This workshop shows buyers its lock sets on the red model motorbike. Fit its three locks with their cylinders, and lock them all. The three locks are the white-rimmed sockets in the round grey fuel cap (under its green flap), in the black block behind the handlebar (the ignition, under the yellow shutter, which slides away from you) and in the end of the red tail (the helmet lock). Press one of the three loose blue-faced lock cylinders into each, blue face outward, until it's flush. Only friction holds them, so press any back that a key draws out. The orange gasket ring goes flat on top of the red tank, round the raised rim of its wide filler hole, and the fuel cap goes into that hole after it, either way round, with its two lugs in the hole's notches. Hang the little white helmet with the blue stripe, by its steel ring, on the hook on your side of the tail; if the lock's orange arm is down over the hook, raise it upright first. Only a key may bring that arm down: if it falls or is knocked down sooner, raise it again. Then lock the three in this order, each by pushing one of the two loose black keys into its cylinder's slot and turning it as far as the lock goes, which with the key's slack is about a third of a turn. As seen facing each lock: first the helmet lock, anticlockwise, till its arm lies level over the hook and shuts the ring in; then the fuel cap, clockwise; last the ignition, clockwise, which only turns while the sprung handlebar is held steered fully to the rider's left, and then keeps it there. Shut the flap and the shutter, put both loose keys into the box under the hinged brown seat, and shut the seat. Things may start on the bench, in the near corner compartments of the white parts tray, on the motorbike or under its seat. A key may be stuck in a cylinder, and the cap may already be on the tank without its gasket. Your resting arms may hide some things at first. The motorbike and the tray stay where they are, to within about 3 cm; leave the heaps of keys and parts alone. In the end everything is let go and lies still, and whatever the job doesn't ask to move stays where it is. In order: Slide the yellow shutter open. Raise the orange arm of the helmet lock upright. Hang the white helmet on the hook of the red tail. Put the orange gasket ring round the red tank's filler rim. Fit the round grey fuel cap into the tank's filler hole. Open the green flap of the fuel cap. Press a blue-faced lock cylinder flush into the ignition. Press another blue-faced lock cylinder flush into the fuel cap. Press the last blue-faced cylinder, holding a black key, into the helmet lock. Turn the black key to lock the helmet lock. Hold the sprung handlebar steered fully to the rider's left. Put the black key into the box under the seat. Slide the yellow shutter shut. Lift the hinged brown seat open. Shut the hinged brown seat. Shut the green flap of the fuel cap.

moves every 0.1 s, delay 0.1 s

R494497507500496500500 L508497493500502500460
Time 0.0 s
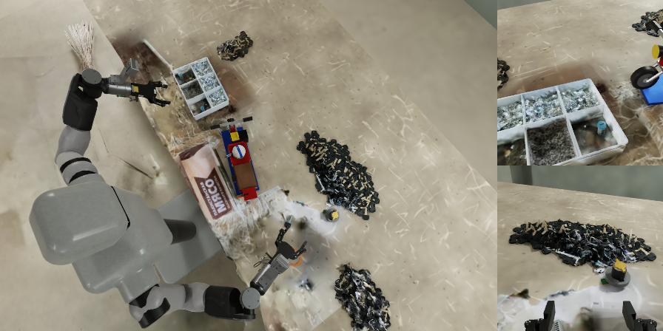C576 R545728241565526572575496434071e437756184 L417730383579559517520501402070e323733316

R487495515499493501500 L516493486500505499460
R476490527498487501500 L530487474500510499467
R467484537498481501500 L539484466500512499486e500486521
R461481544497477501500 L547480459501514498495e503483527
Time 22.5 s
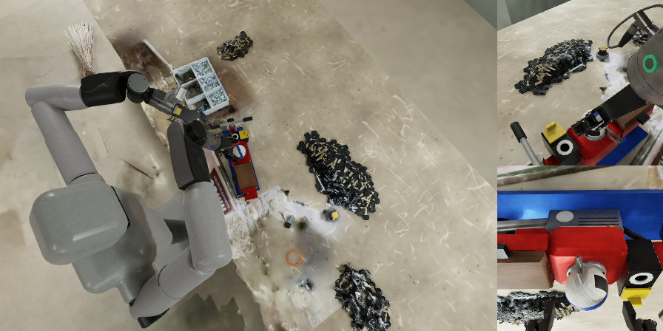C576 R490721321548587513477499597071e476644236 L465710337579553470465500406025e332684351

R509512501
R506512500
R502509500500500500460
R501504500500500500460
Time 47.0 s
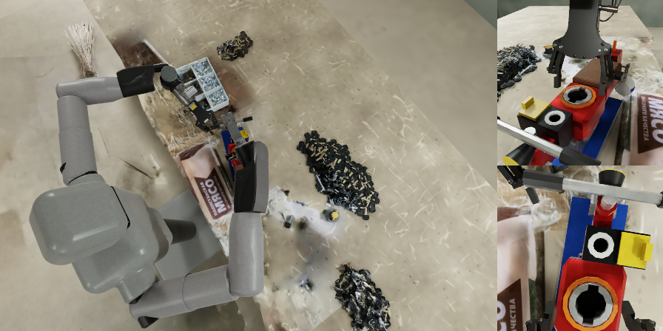C576 R492727320487594532592499539067e496661218 L467734344563541434428500431025e351689358

R537489474504510500491e506495465
R547491467506513500500e507498456
R558497460506515500500
R558501459506515500500
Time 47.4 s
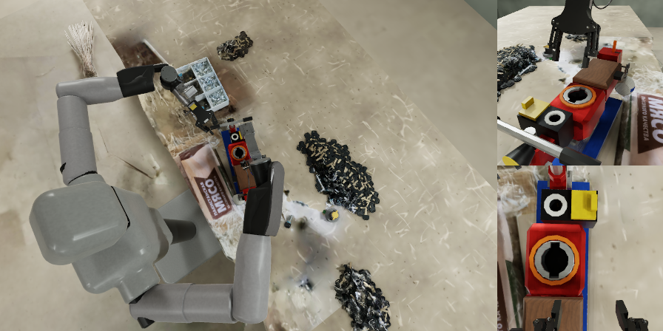C576 R507723309493592540597497524056e498660204 L467734344563541434428500431025e351689358

R558507458506516500500
R557512458506516501500
R556517458505516502500
R556520458505516501500
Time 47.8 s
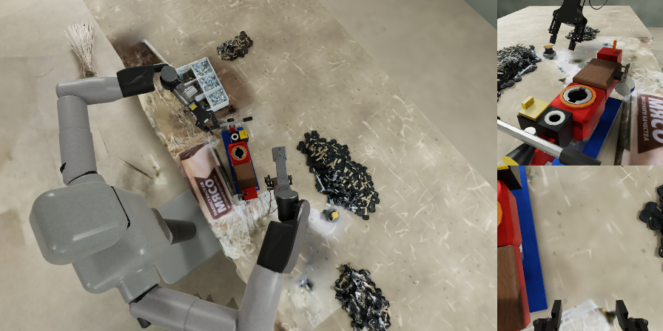C576 R531725293503588548600496502056e499666187 L467734344563541434428500431025e351689358

R556521459506516500500
R556523458506516501500
R555524458505516501500
R556524457505516501500e498525483
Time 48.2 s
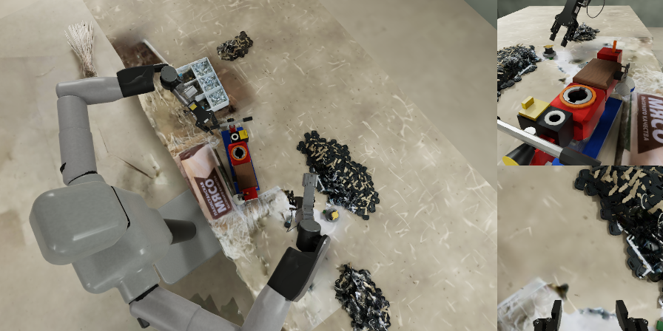C576 R556734275516582554597496478056e498674175 L467734344563541434428500431025e351689358

R554522459505515501500e498525488
R552522460506515502500
R544518466505513501500
R538514470504511501500
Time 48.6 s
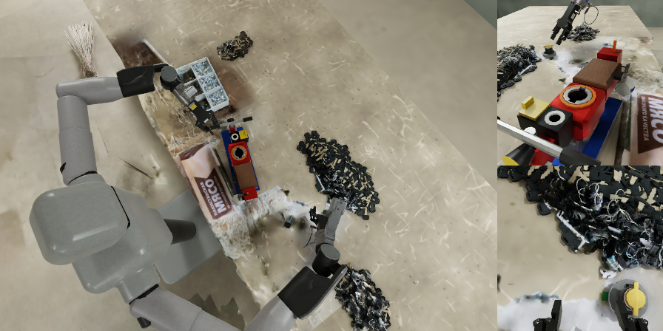C576 R575740261525579557592499461056e498681171 L467734344563541434428500431025e351689358

R526509479502508501500
R518507485501506500500
R508503495
R503502498
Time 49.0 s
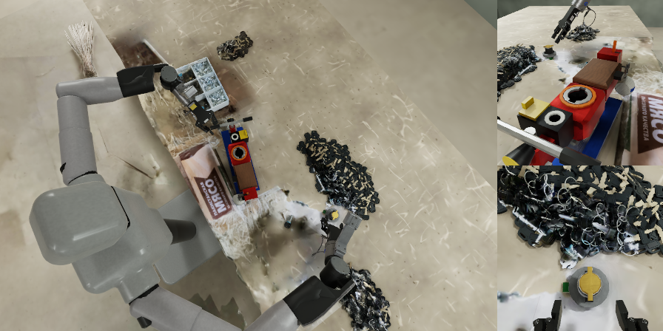C576 R585743253531577556588500452056e498683172 L467734344563541434428500431025e351689358

hold
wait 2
R504508508
R507514516
R506519517500499501500
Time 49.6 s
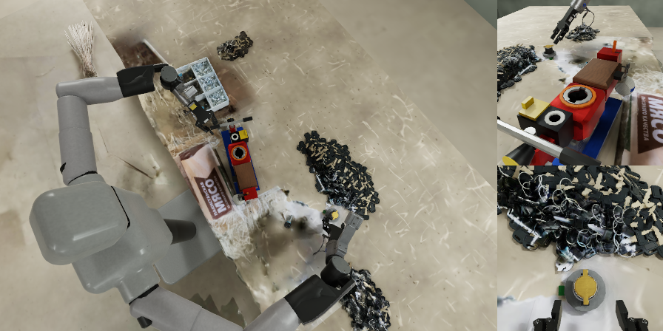C576 R586745255531576556587500451056e499684174 L467734344563541434428500431025e351689358

R505520514
R504519508
R502518505
R501511502499500500460
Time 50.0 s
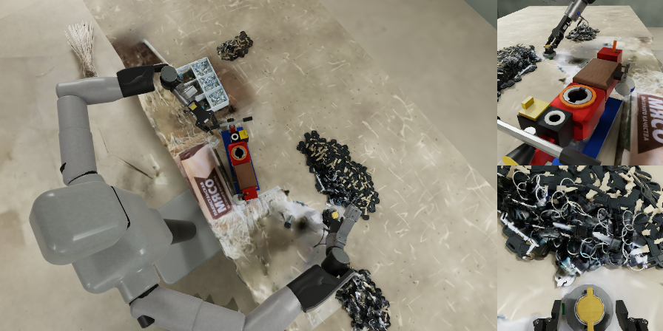C576 R589752260530576557588501452056e501686180 L467734344563541434428500431025e351689358

R500505500499500500460
R500501499500500500460
R500501499500500500469
R500501499500500500469
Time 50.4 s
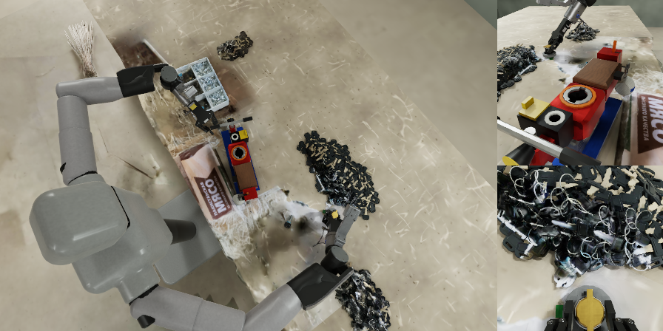C576 R589753261530577557588501452032e501687181 L467734344563541434428500431025e351689358

R500501499500500500469
R499492499
R498484498
R499473498
R499468498
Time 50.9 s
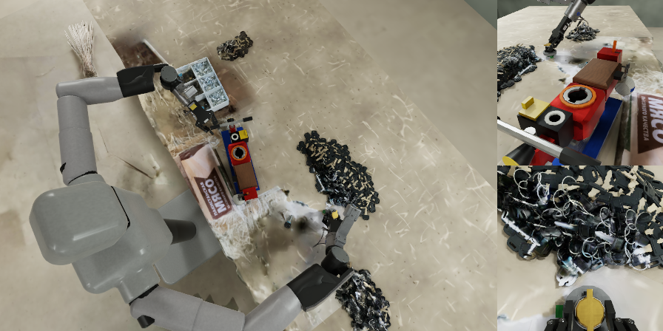C576 R588750260530577556588501452032e501686180 L467734344563541434428500431025e351689358

R499466499
R499467499
R500473499e499497496
R500479499e499499497
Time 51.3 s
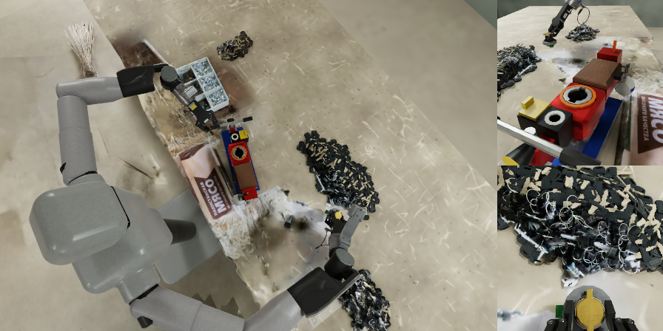C576 R587739260530577556588501452032e500682178 L467734344563541434428500431025e351689358

R499490500
R499497500
R500497500
R500497500
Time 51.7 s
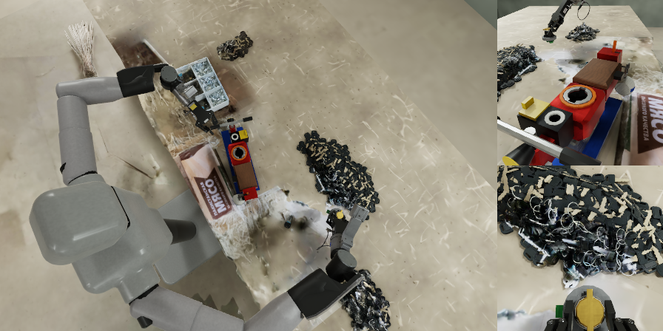C576 R587736260530577557588501452032e500682177 L467734344563541434428500431025e350689358

R501497499
R501498499
R501498500
R501498499
R501498499
R500498500
R500498500
R501498500
R501498499
R501498499
R500498500
R500498500
R492493502503498499490 L491501497497499500540
R484487503507496498490 L482501493493498501540
R469478506514492497490 L476502487490496502532
R457473508518490496490 L475501481488496503513
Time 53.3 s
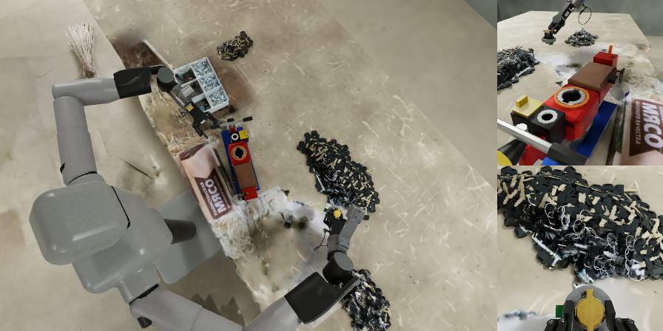C576 R582731262529571564590503457032e498682171 L463734341564537433429495429061e347689357

R447469508521488495490 L483498471486498502500
R441467509523486494490 L494494464484499500500
R440467508524486495490 L507488452480499498500
R439468509523486495490 L516483445477499496500
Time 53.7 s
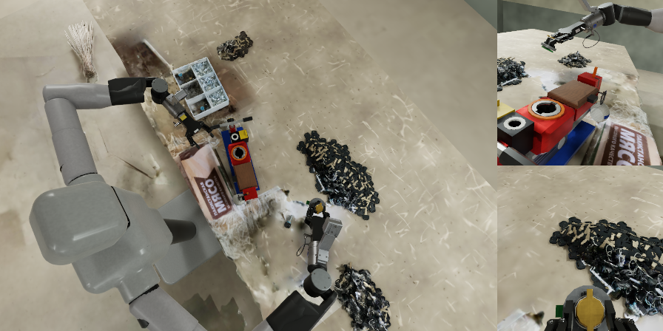C576 R560717267519544588597506476032e489685155 L459731329567522429432478430069e341689355

R440468509523486495490 L521476442475500496500
R439467510523485495490 L524472444473500497500
R440468510523486495490 L525467451471500498500e522524504
R440469511523486495490 L523465457470500499500e522528502
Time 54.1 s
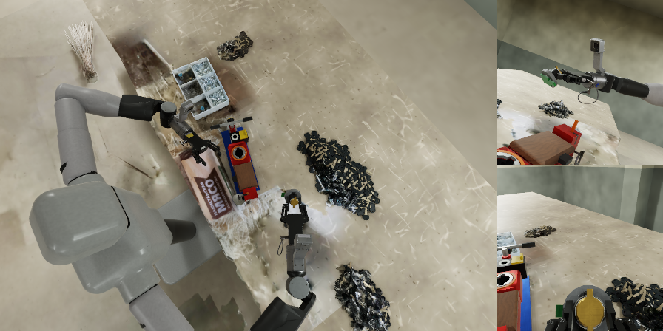C576 R535701272501509600600501499032e482687147 L468720308569490428432457441069e347694357

R439470511523485495490 L520462467470499501500
R439469511523485495490 L517462472471500502500
R442471512522486495490 L512460479471502502500
R445472512521486496490e512516515 L508460483471504503500
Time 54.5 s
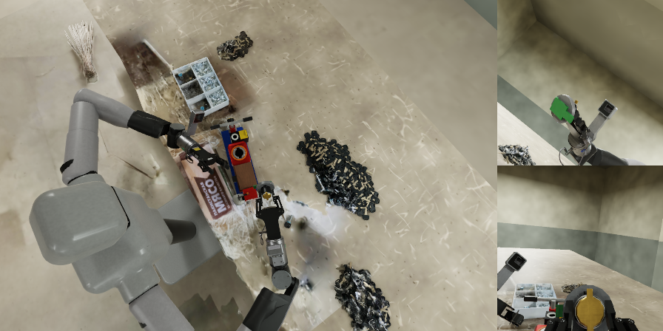C576 R511687277480475595598488517032e482689148 L477704295570462440434434464069e356703357

R454477510517488497490e512517515 L504464489476505503500
R462482508514491498490 L500468493480505503500e503513496
R473487505509494498490 L498477497486504502500e499511496
R481490504506495499490 L498484498490503501500
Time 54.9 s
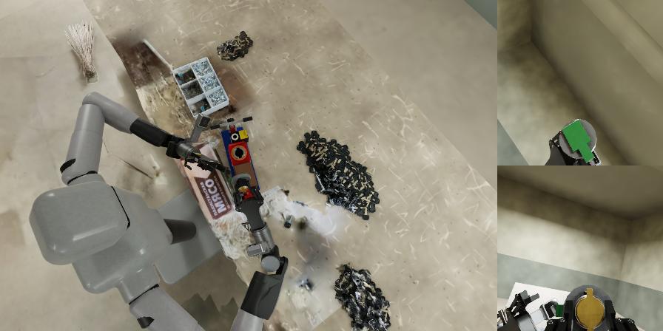C576 R494678280465456583593478528032e487693153 L478690292569447451436423492069e359707357

R491495502504498499490 L500493499495501501500
R497498501 L499497499
hold
hold
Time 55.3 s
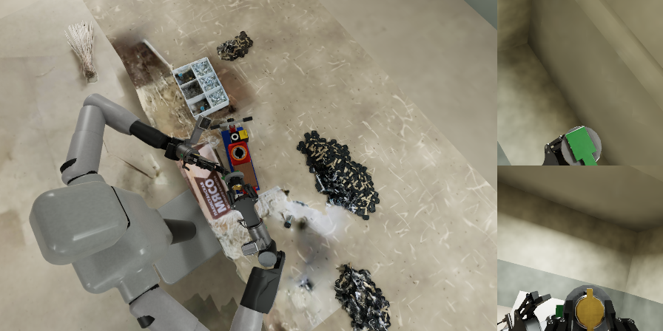C576 R490676281462452579592475529032e488694155 L478687291569445453437422499069e360709356

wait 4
L508495497
L515489493
L519483490
L521481489
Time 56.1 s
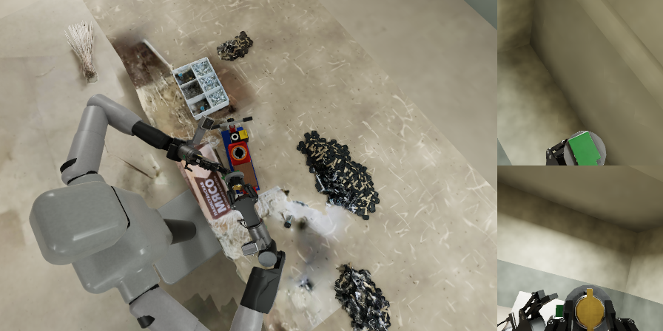C576 R490676281462452579592475529032e488694155 L482685290570446453438422499069e363710356

L518483490e520516495
L513487492e514517493
L509492495
L508493494
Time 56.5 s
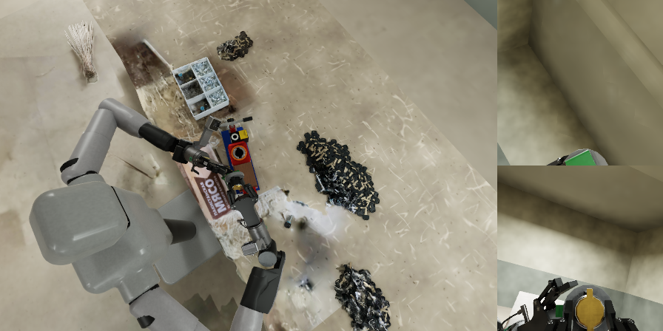C576 R490676281462452579592475529032e488694155 L488679286569445453437422499069e370714355

L505495496500501499460
L502497499500501499460e503505498
L501500500500500499460
L500500500500500500460
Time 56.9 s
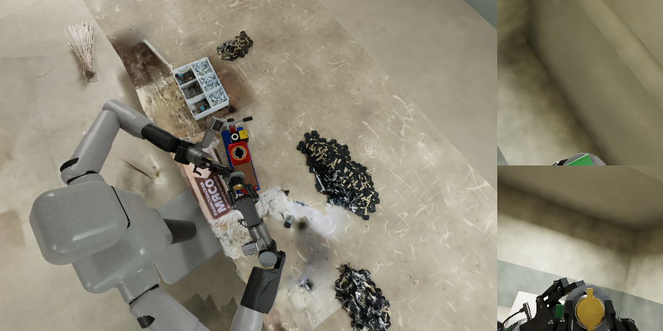C576 R491676281462452579592475529032e488694155 L490678285568445453437423499057e372716354

L500500500500500500460
L500500500501500500460
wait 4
R499500500499499500521
R499500500499499500521
R500500500500500500518
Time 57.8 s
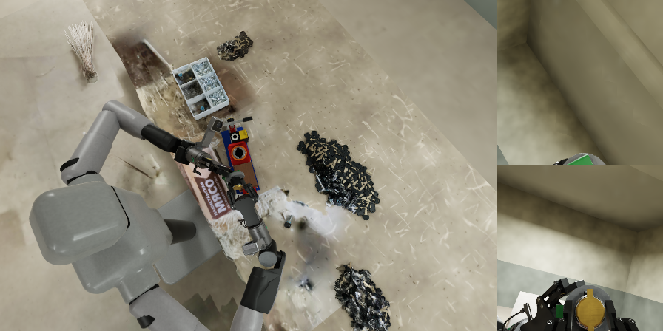C576 R490676281462453579592476530041e488694155 L490678285569445452437423499057e372716354

hold
hold
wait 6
R504505491 L498501508
R508510483 L497503515
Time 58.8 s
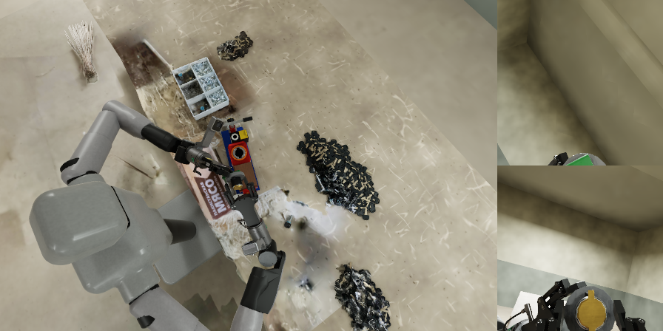C576 R490676280461452579592475530051e488694155 L490678285568445452437423499057e371716354

R514516480 L498509521506498503490
R515518479498501500500 L499513522513498506490e477489504
R516521490493500500500 L501516521521497508490e476483505
R517522501490499499500 L503519521525495510490
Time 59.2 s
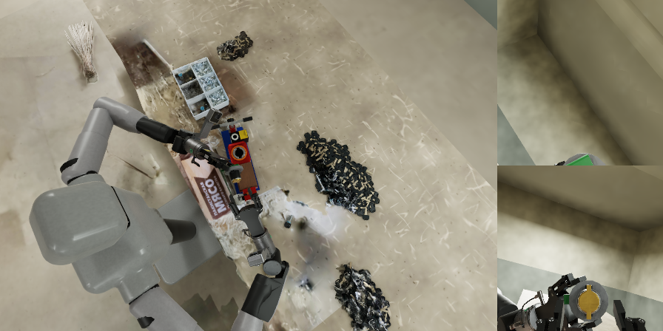C576 R494682273461454580592476531051e486694152 L489682292572456446441420488057e365711356

R522531512484497498500 L503519520526495510490
R525539519478496497500 L502516519527496510490
R526543519474497496500 L502516519527497510490
R525545516473497495500 L502515520527496510490e497488503
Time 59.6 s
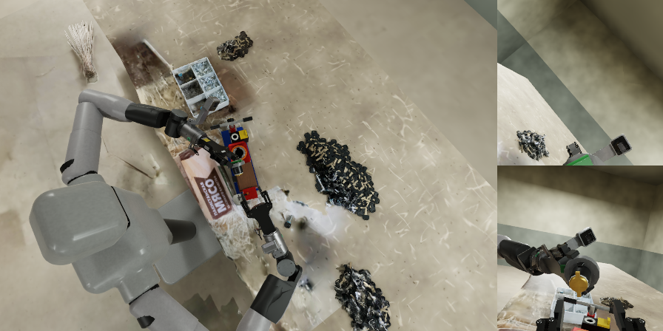C576 R503697278456479587590484541051e489694156 L490692299579491439456423454057e359702358

R521542514472498494500e511502517 L503516519526496510490e502491502
R517538513472498493500e511501518 L503515518526497509490
R510526512476499494500 L503515518526497510490
R506520511479499494500 L503515517526496510490
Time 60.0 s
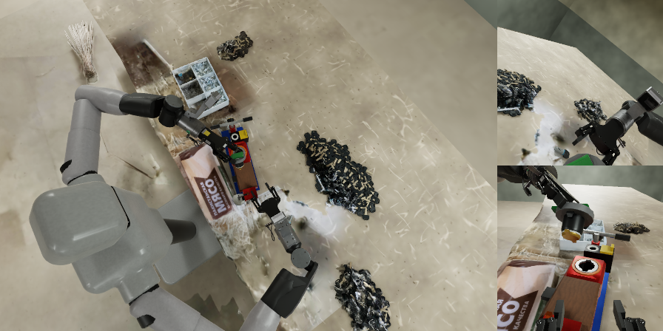C576 R510716283453520586587496548051e493694162 L491701307580527447470441425057e360697359

R503512508485499495500 L503516517527497510490
R502507506489499497500 L503516516526498510490
R501503503494499498500 L504516516526497510490e528493502
R501498502 L504516515526497510490e530492501
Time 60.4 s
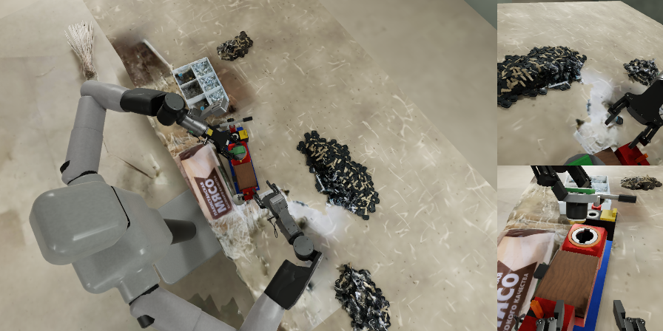C576 R512722286454540579587501550051e496692167 L492709315576557468482471406057e368693361

L503516510521499508490
L502517509517499506490
L501518506510499504490
L501517500504500502490
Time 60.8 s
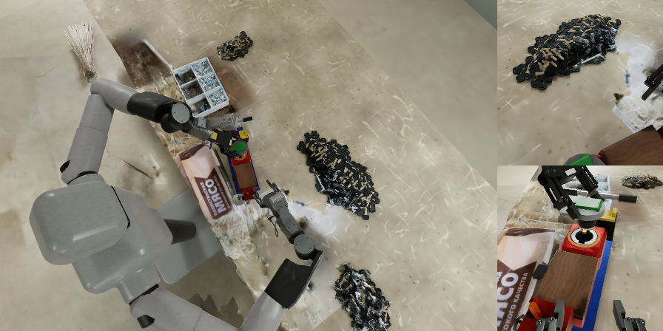C576 R512722286454541579587501550051e496691168 L493717320569572489486498401057e377690361

L500510499e498497500
L499505498e497495501
hold
hold
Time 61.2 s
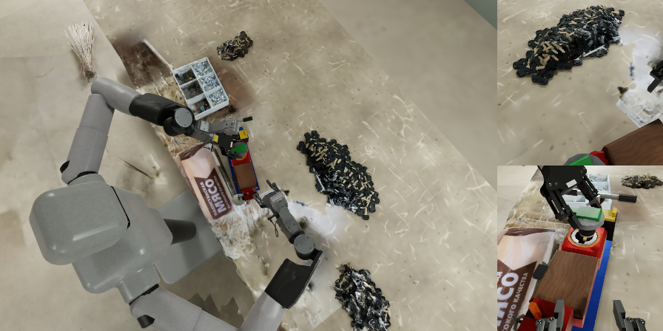C576 R512722286454541579587501550051e496691168 L493720320568572490486499401057e378690361

hold
hold
L498501499499501499490
L497502499
L496503500499501500490
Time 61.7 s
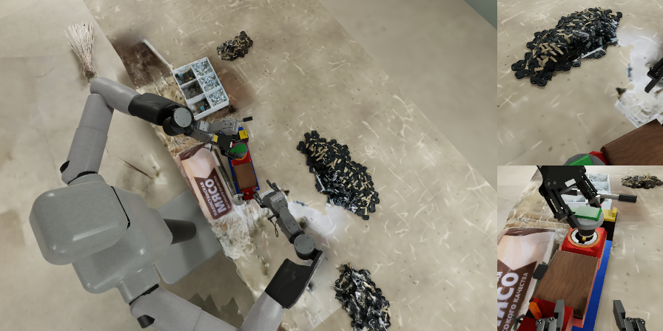C576 R512722286454541579587501550051e496691168 L492720320569572489485499401057e377689361

L497502499
L499502500e497492501
L500503500e498491501
L499503501
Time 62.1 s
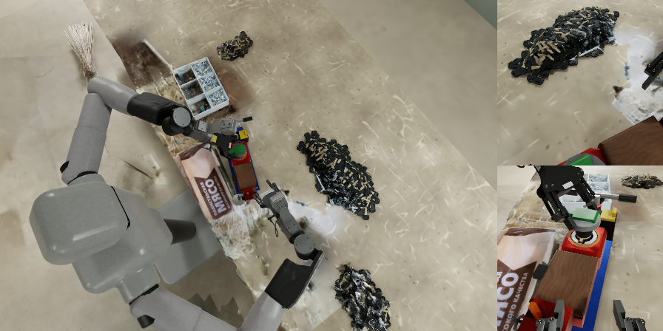C576 R512722286454541579587501550051e496691168 L491721319569572487484498401057e375689361

L500504501
L500503500
L500504500
L500505500
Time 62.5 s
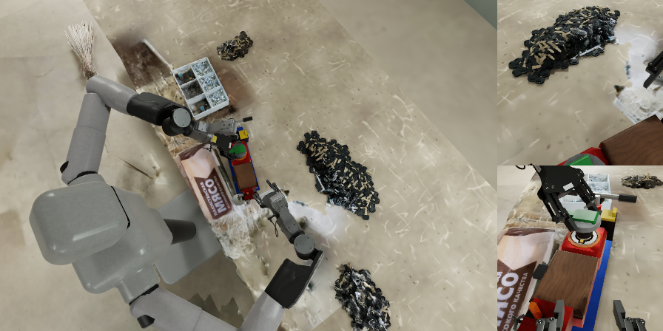C576 R512722286454541579587501550051e496691168 L492722319569571488484498401057e375688361

L499505500e498494500
L499503500e498493500
hold
hold
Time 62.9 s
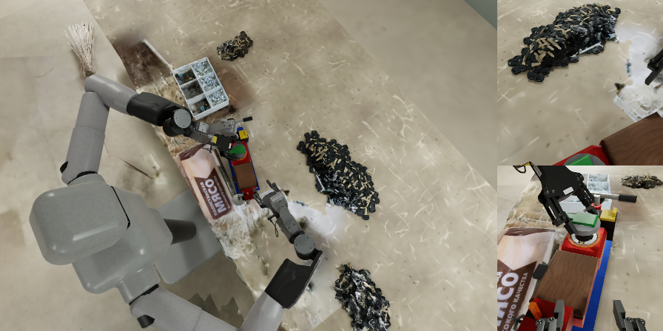C576 R512722286454541579587501550051e496691168 L491723319569572488484498401057e374687361

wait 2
L500502500
L500504500
L500505500
L499506500
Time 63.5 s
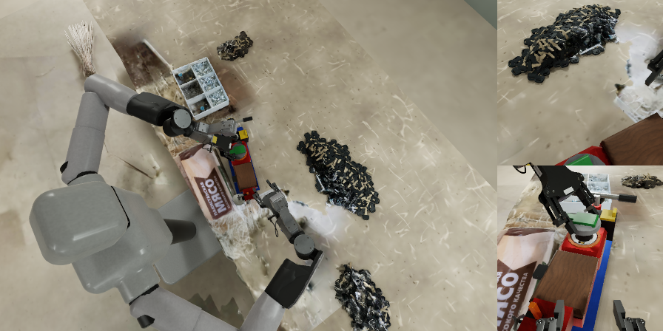C576 R512722286454541579587501550051e496691168 L491723319569571488484498401057e374687361

L499506500
L499506500
L500506500
L500506500
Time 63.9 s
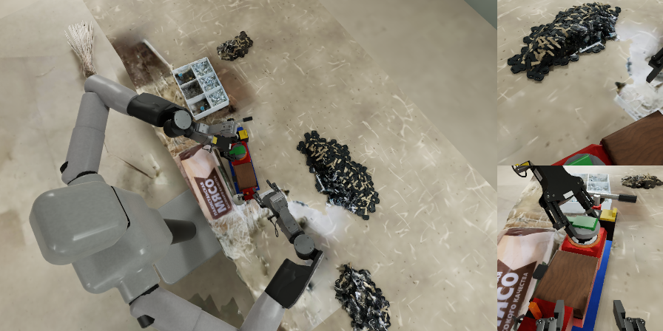C576 R512722286454541579587501550051e496691168 L491725319569571488484498401057e374687361

L500505500e500496500
L500505500e500496500
L500504500
L500505500
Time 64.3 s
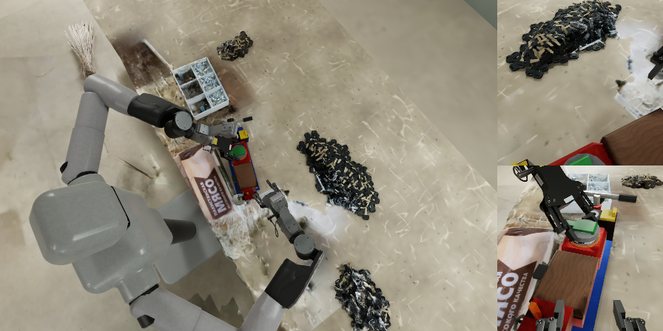C576 R512722286454541579587501550051e496691168 L491727319569572488484498401057e374687361

L499504500
L499504500
hold
hold
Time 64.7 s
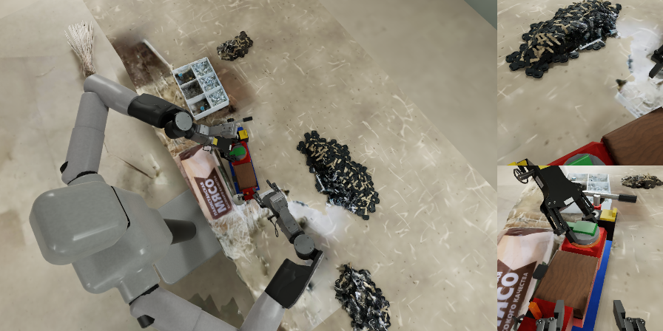C576 R512722286454541579587501550051e496691168 L491728319569571488484498401057e374687361

hold
L500501500500500501514
L500500500500500500514
L500500500500500500512
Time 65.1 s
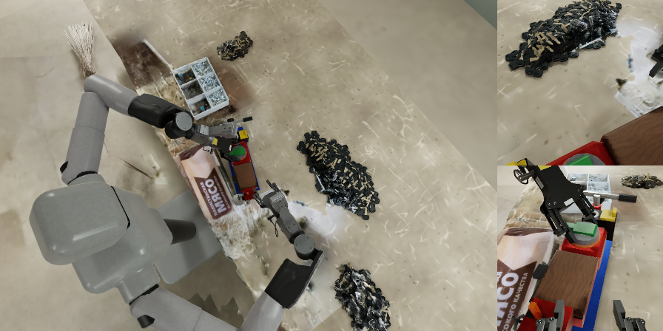C576 R512722286454541579587501550051e496691168 L491728319569572488484498401062e374687361

hold
hold
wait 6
L496490501
L492480501
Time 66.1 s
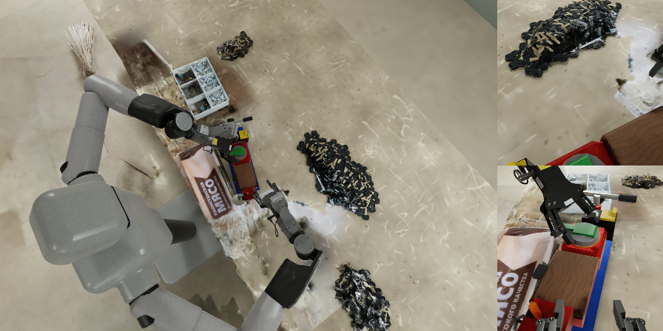C576 R512722286454541579587501550051e496691168 L490728319568572487484497401069e372687361

L489474502500504497460
L487477501500507494460
L485489502499509493460
L484498500498511492462
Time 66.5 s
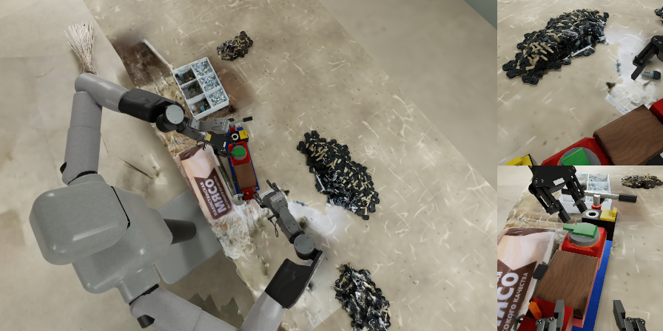C576 R512722286454541579587501550051e496691168 L486720319571568482476498403032e366685361

L482513501498511493473
L482522501498511493490
L484525500498508496500
L488522500498506498500
